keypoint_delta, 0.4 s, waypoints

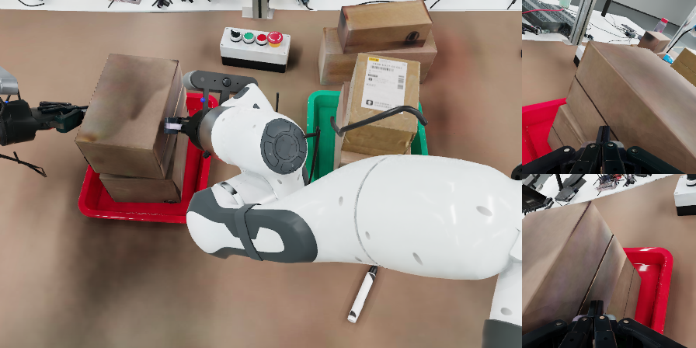R -153 697 504, -52 64 57, 85 46 26, 1. L -330 691 529, 77 42 49, 64 -41 -65, 0. Camera 860, 0 87 49, 100 0 0

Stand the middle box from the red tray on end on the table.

R481499504504502502496498500 L518500497503498499497502505
